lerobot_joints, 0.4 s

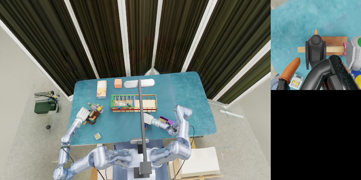R joints 70 -84 -21 -108 -59 68 -67, 339 -90 61, 0 1 -100, 34 94 1, 50, tips -41 87 122, -59 128 142, -43 77 79, -57 76 66, -73 78 57. L joints 17 -79 -83 -92 39 -24 120, 367 459 164, 11 12 -99, 86 -52 3, 66, tips 17 83 131, 33 143 143, 30 84 80, 44 81 69, 59 84 56. Camera -103 22 1354, 51 -1 -86, -6 -100 -2
{"right_j1.pos": 70.2, "right_j2.pos": -84.2, "right_j3.pos": -20.9, "right_j4.pos": -107.5, "right_j5.pos": -58.8, "right_j6.pos": 68.4, "right_j7.pos": -67.0, "right_grip.pos": 50, "right_thumb_x.pos": -40.6, "right_thumb_y.pos": 87.3, "right_thumb_z.pos": 122.3, "right_index_x.pos": -59.1, "right_index_y.pos": 128.3, "right_index_z.pos": 141.9, "right_middle_x.pos": -42.7, "right_middle_y.pos": 77.1, "right_middle_z.pos": 78.8, "right_ring_x.pos": -56.9, "right_ring_y.pos": 76.3, "right_ring_z.pos": 66.1, "right_little_x.pos": -72.8, "right_little_y.pos": 78.2, "right_little_z.pos": 56.7, "left_j1.pos": 16.5, "left_j2.pos": -78.7, "left_j3.pos": -82.6, "left_j4.pos": -92.1, "left_j5.pos": 39.2, "left_j6.pos": -24.5, "left_j7.pos": 119.6, "left_grip.pos": 65, "left_thumb_x.pos": 17.1, "left_thumb_y.pos": 82.6, "left_thumb_z.pos": 131.5, "left_index_x.pos": 33.4, "left_index_y.pos": 143.1, "left_index_z.pos": 143.0, "left_middle_x.pos": 30.0, "left_middle_y.pos": 83.6, "left_middle_z.pos": 79.8, "left_ring_x.pos": 44.3, "left_ring_y.pos": 81.3, "left_ring_z.pos": 69.1, "left_little_x.pos": 58.6, "left_little_y.pos": 84.1, "left_little_z.pos": 56.2}

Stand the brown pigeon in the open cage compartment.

{"right_j1.pos": 70.8, "right_j2.pos": -83.1, "right_j3.pos": -21.0, "right_j4.pos": -109.0, "right_j5.pos": -58.2, "right_j6.pos": 68.2, "right_j7.pos": -67.5, "right_grip.pos": 0, "right_thumb_x.pos": -40.7, "right_thumb_y.pos": 87.2, "right_thumb_z.pos": 122.4, "right_index_x.pos": -59.1, "right_index_y.pos": 128.3, "right_index_z.pos": 141.9, "right_middle_x.pos": -42.7, "right_middle_y.pos": 77.1, "right_middle_z.pos": 78.8, "right_ring_x.pos": -56.9, "right_ring_y.pos": 76.3, "right_ring_z.pos": 66.1, "right_little_x.pos": -72.6, "right_little_y.pos": 78.2, "right_little_z.pos": 56.6, "left_j1.pos": 16.5, "left_j2.pos": -78.7, "left_j3.pos": -82.6, "left_j4.pos": -92.1, "left_j5.pos": 39.2, "left_j6.pos": -24.5, "left_j7.pos": 119.6, "left_grip.pos": 70, "left_thumb_x.pos": 17.0, "left_thumb_y.pos": 82.9, "left_thumb_z.pos": 131.2, "left_index_x.pos": 33.5, "left_index_y.pos": 142.4, "left_index_z.pos": 143.0, "left_middle_x.pos": 30.0, "left_middle_y.pos": 83.6, "left_middle_z.pos": 79.8, "left_ring_x.pos": 44.3, "left_ring_y.pos": 81.3, "left_ring_z.pos": 69.1, "left_little_x.pos": 58.5, "left_little_y.pos": 84.1, "left_little_z.pos": 56.2}
